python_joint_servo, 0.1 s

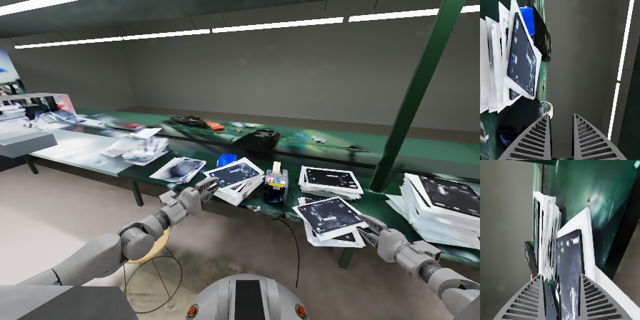R joints -126 -66 2 -98 152 2 21, 271 -457 68, 96 9 -27, -27 -2 -96, 45. L joints 87 56 26 -104 -136 7 -14, 360 128 200, 82 -57 0, 0 0 100, 28. Base. Camera -243 25 614, 89 0 -45, 0 -100 -1
right.servo_j([-2.195, -1.146, 0.028, -1.706, 2.660, 0.038, 0.362])
right.gripper.move(0.045)
left.servo_j([1.510, 0.974, 0.458, -1.821, -2.381, 0.125, -0.251])
left.gripper.move(0.028)
base.move(0.000, 0.000, 0.000)

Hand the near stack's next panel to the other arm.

right.servo_j([-2.158, -1.134, -0.013, -1.658, 2.648, 0.012, 0.382])
right.gripper.move(0.046)
left.gripper.move(0.030)
